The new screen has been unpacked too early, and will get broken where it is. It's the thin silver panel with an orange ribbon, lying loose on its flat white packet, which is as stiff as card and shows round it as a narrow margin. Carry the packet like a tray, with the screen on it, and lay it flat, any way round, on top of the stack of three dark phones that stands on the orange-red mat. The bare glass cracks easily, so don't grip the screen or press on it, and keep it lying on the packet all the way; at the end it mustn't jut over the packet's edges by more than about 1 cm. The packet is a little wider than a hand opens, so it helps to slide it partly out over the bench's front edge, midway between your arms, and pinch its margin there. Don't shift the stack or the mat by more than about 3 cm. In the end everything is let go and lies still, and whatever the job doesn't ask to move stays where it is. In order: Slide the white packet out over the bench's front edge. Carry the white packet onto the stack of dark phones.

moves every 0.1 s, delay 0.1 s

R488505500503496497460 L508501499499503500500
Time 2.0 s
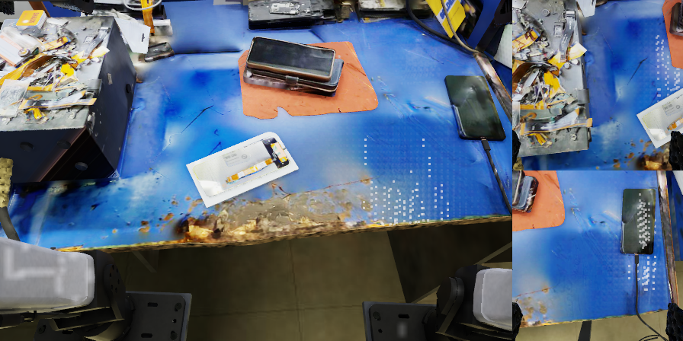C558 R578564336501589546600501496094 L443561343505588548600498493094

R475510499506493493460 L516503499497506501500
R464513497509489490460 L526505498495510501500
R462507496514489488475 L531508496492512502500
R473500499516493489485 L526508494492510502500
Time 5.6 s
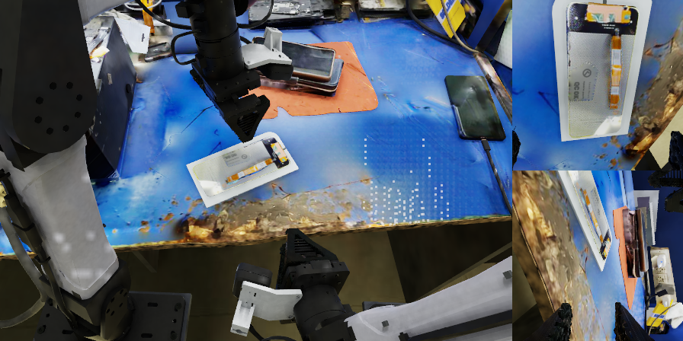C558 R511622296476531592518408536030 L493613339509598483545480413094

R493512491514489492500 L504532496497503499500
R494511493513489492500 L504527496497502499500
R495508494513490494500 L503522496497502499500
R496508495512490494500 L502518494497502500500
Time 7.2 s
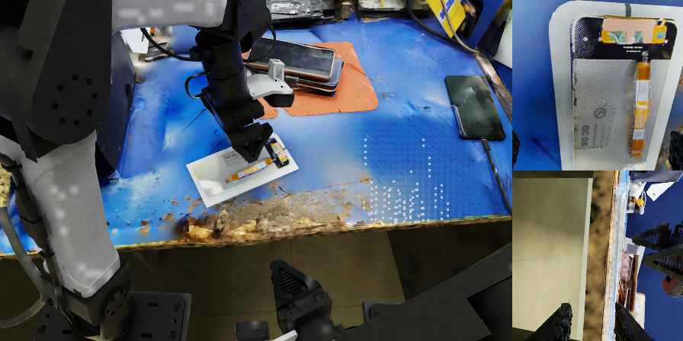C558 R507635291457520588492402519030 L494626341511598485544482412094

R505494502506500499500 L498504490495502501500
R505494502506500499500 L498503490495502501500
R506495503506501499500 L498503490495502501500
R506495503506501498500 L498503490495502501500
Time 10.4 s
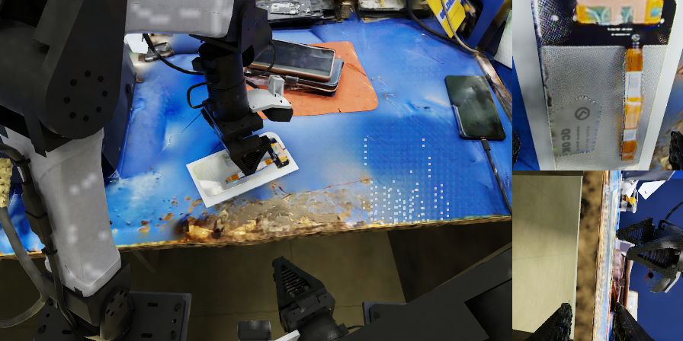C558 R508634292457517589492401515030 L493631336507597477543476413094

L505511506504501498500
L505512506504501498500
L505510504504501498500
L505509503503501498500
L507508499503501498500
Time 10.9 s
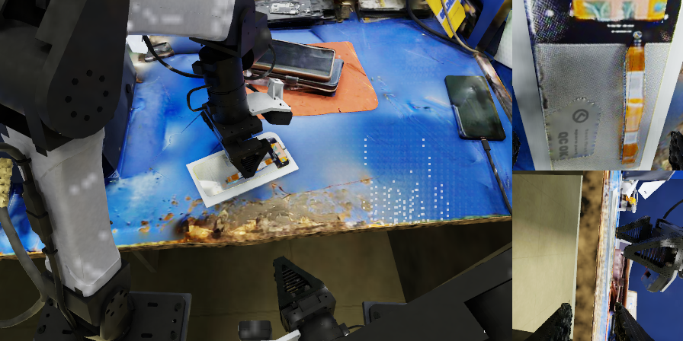C558 R508634292457516589492401514030 L493631336508597477543476413094

L509507495503500498500
L511506490503500498500
L513504484502500497500
L515503480500501497500
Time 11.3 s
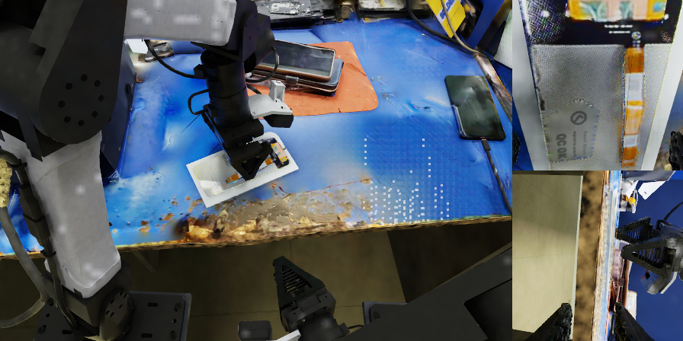C558 R508634292457516589492401514030 L493631334506598481542481411094

L515502477498501497500
L515503475497500497500
L514502474497500496500
L513501472497500496500
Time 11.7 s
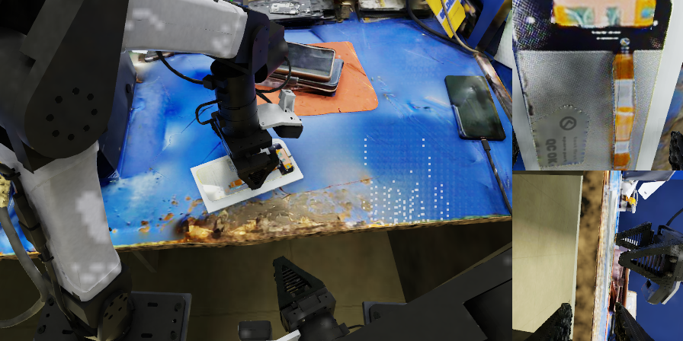C558 R508634292457516589492401514030 L496632330505598483539482409094

L512503471496500497500
L512504471496499497500
L511504471496499497500
L511504470496499497500
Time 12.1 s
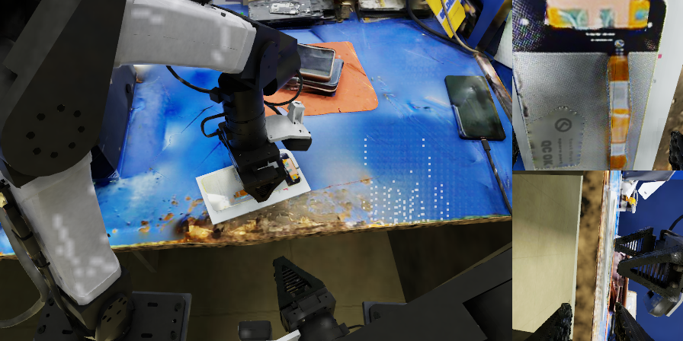C558 R508634292457516589492401514030 L499632324505599484536483408094

L510501470495500497500
L510501469494500498500
L510501469494500498500
L509503468495499498500
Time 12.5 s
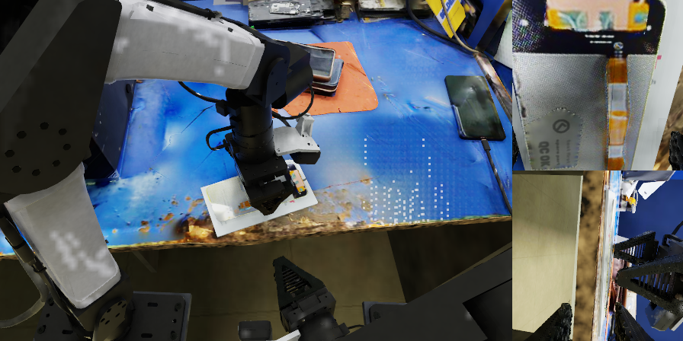C558 R508634292457516589492401514030 L502632319505599484533483407094

L508503468495499498500
L507503470495499498500
L507503473494499498500
L506502476494498498500
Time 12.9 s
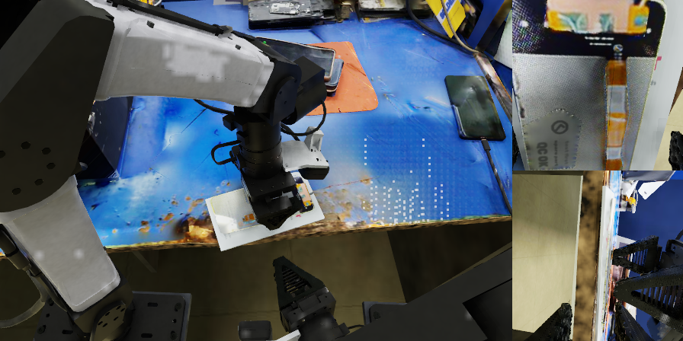C558 R508634292457516589492401514030 L504632313504599484531484406094

L504502480494498498500
L504503479495498498500
L504503479495499498500
L504503478495499498500
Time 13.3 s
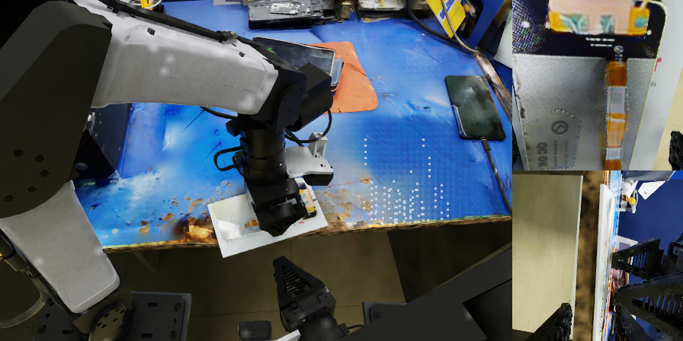C558 R508634292457516589492401514030 L505632311504599484531484406094

L503502481494499498500
L502501482494498498500
L502502483495499498500
L502502483495499498500
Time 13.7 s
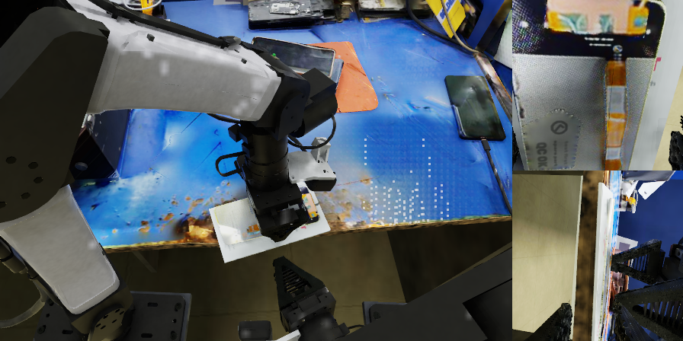C558 R508634292457516589492401514030 L506632309504599484531483406094

L502500485495499498500
L501500487495498498500
L501500488495498498500
L500500500500500500500
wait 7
L499492503
L498484507
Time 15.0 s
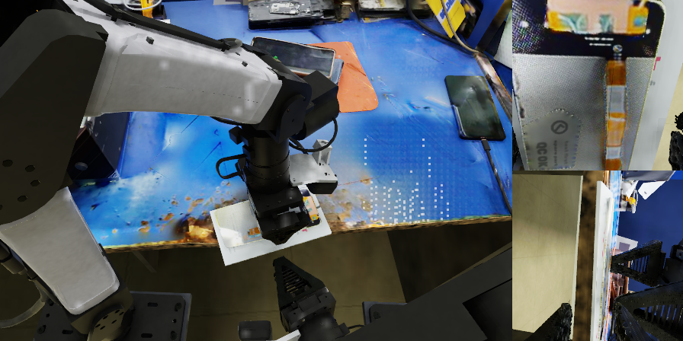C558 R508634292457516589492401514030 L506632308504599484530483406094

L494470509501497499500
L494457512504495497500
L492450514506493495500
R500500502500501500500 L487445514509490494500
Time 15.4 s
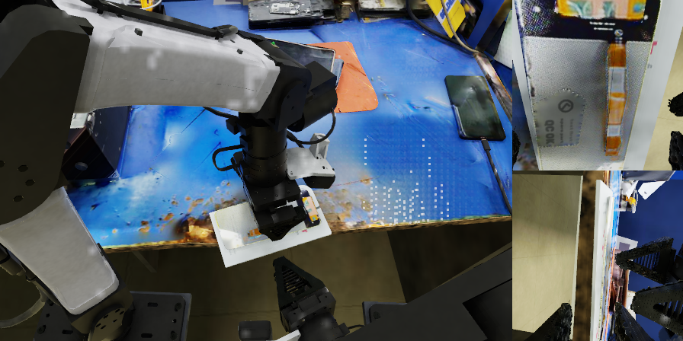C558 R508634292457516589492401514030 L504625309504598483533482407094

R500500504500503500500 L481447515510487494500
R500500506500504500500 L476450514511485495500
R499500510500506500500 L471453515511485495500
R498500513500508500500 L468455516512485495500
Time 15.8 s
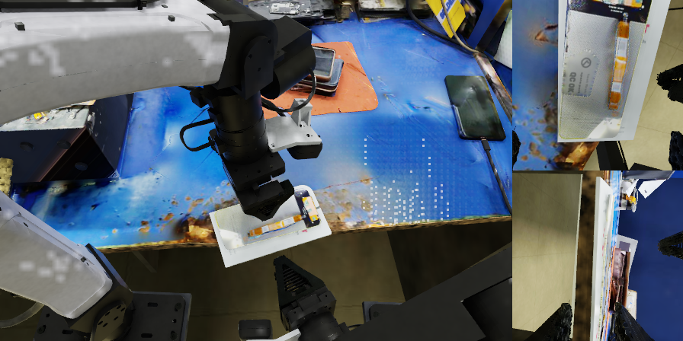C558 R509634293459516590492401514030 L498612311511599490542486410094

R496500514500509500500 L466456517512486496500
R493499511500508501500 L463459517512487496500
R493499510500507500500 L462461516512488497500
R494499510500507500500 L460463515512489497500
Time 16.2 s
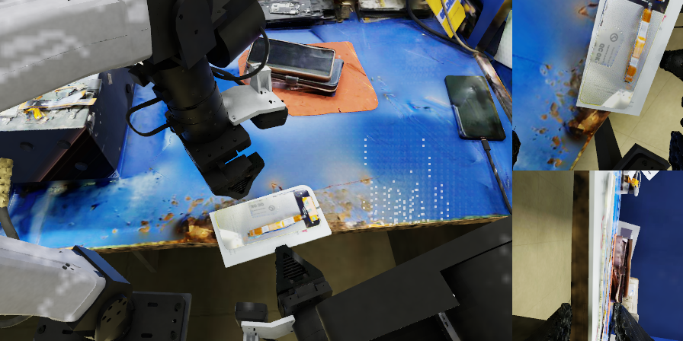C558 R509634297467516593494401515030 L487602314516599498555489417094

R496499508500506499500 L461464514512492497500
R496500505500504499500 L463467513512494498500
R497500503 L468471512511496498500
R498500504 L474475510510497499500
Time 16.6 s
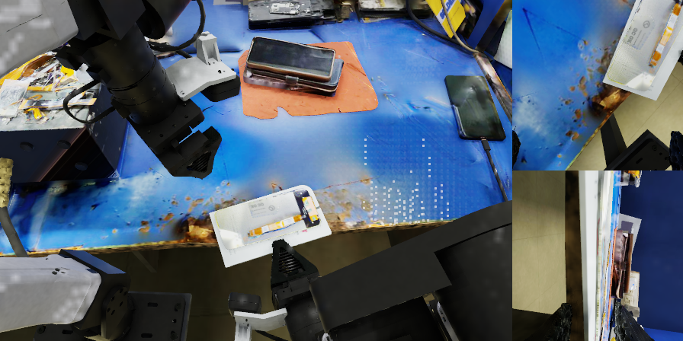C558 R509634299471516594494401515030 L476595316518598505564492423094

R497500504 L479478509509498499500
R497500503 L483479508509499498500
R497500502 L486480508509499498500
R498500501 L489481507509499498500
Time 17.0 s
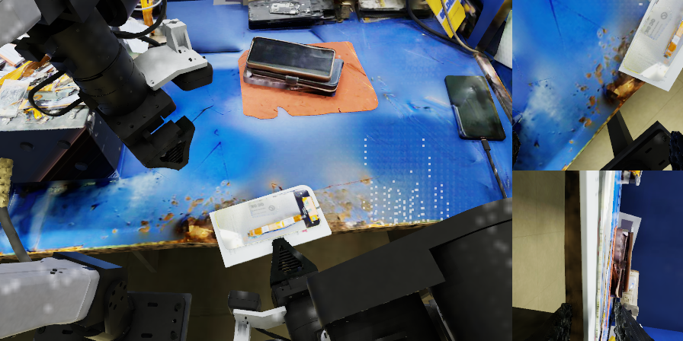C558 R508634299472516595494401515030 L470593317518598507566494425094

R498500502 L491481507509500498500
R498500502 L491481508509499498500
R499500502 L491481508510499498500
L491482508510499498500
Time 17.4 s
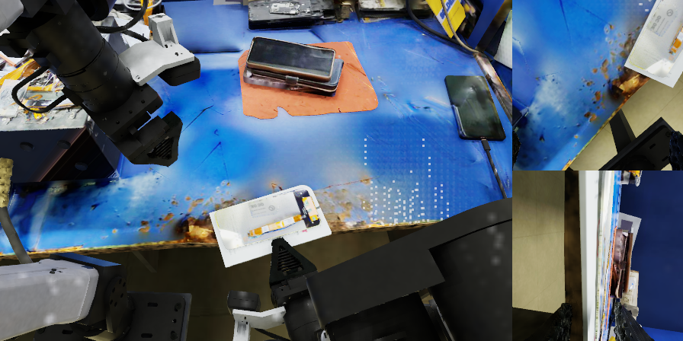C558 R508634299472516595494401515030 L467591318518598508567494426094

L494483507509500498500
L496484507508500498500
L498485507508500498500
L498486507508500498500
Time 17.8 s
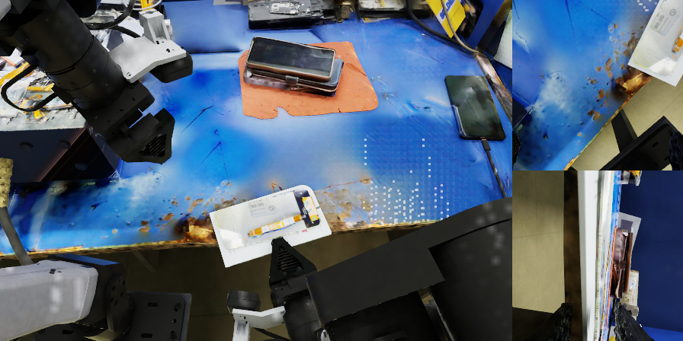C558 R508634300472516595494401515030 L466591318519598509567494426094

L499486507508500499500
L499486507508499499500
L498486507508499499500
L498486507508499499500
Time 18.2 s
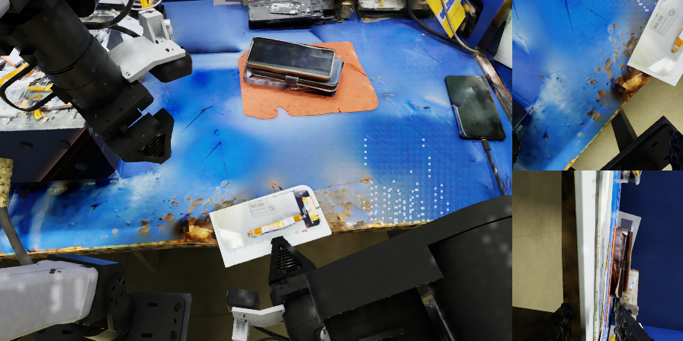C558 R508634300472516595494401515030 L466591318519598509567494426094

L499486507508499499500
L499487507508499499500
L499486507508499499500
L499486507508499499500
L499487507508499499500
L499486507508499499500
L499486507508499499500
L499486507508499499500
L498487507508499499500
L499486507508499499500
L498488506507499499500
L498490506506499499500
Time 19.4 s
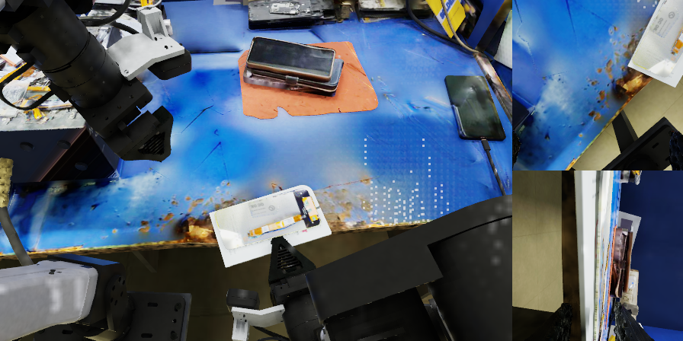C558 R508634300472516595494401515030 L466589318519598511567495426094

L498491505506499499500
L498491505506499499500
L499491505506499499500
L499491505506499499500
L498492505506499499500
R500500499500501500470 L498492505506499499500
R500500500500501500470 L499492505506499499500
R499500499500501500489 L499492506505499499500
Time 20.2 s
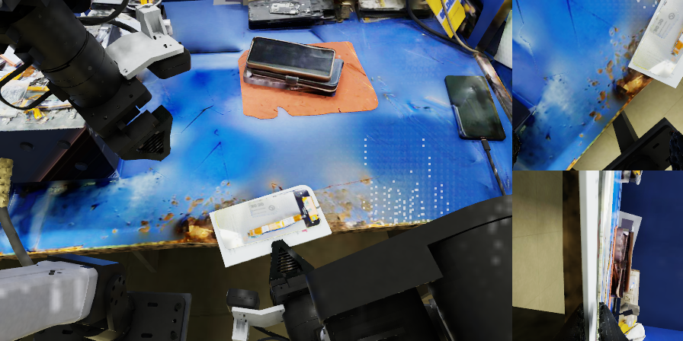C558 R508634300473515595495401515005 L466589318519597512567496426094

R499501499 L499492506505499499500
R499501499 L499492506505499499500
R499501499 L499492506505499499500
R498502499 L499492506505499499500
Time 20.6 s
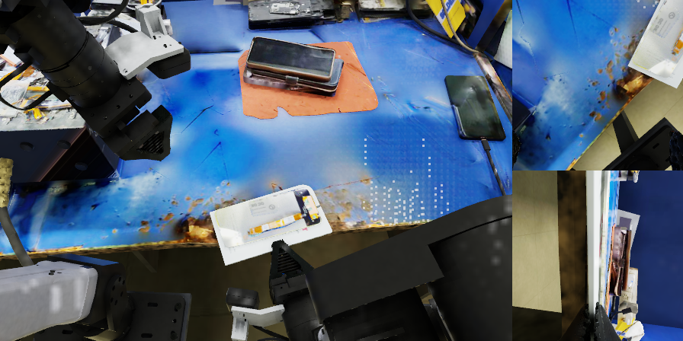C558 R508633300473515595495401514005 L466589318519597512567496426094

R498502499 L499493505505500500500
R498502499 L499495504504500500500
R498502499 L499497503503500500500
R498497499 L499498503
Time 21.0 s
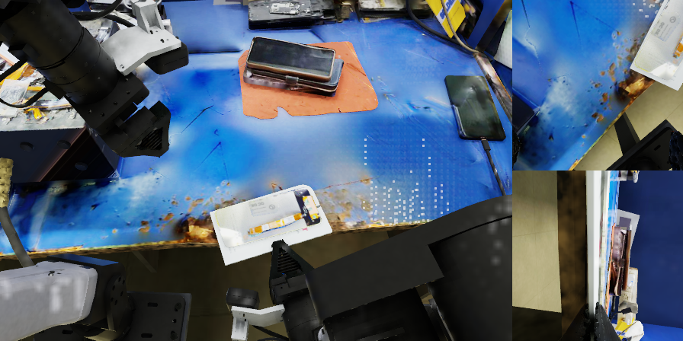C558 R508633300473515595495401514005 L466588319520597514567497426094

R498493499 L499498503
R498480501499501499496 L500498503
R497468503499502499496 L500498503
R495456512499506499496 L500498503
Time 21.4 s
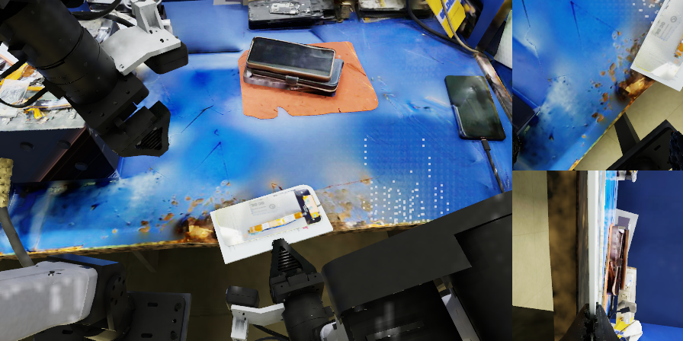C558 R508630300474516595496401516004 L466588319520597514567497426094

R494449519501509498497 L500498503
R492451526502511497497 L500498503
R492455529502511496497 L500499503
R492464531502509495497 L499499502
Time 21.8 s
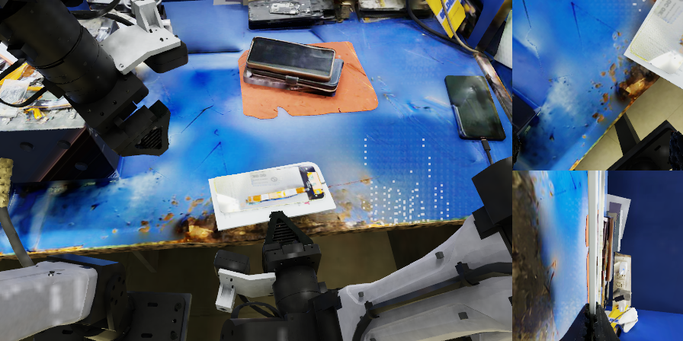C558 R508617308486517598499401517004 L466587319520597515567497426094

R490467532502508497497
R487469533503507500497
R483467535504506504497
R482468539504505506497
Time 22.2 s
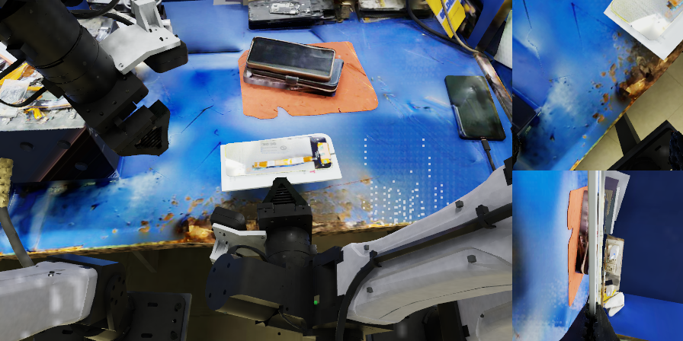C558 R509612319499516599492402516004 L466587319520597515567497426094

R482471542504505506497
R482475534504503506497
R482476535505502507497
R483477538505502508497
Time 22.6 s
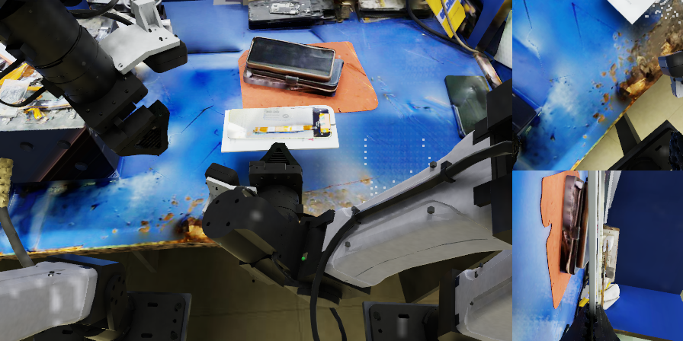C558 R508609331507515599492402515004 L466587319520597515567498426094

R485478537505502508497
R486478540505502508497
R486478541505501508497
R487480539505501507497
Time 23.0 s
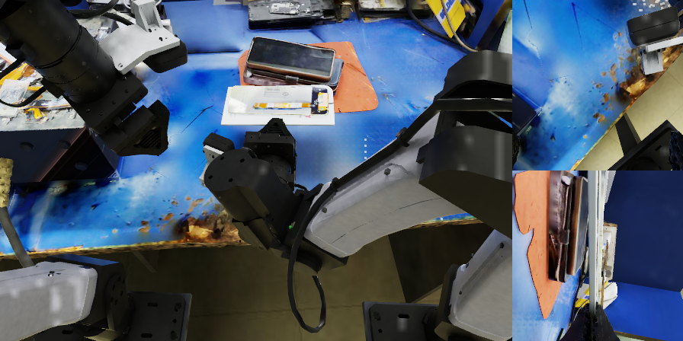C558 R509608343514514598493401515004 L466587319520597515567498426094

R489481540506501507497
R489483541506501507497
R489483539506501507497
R491483541506502507497
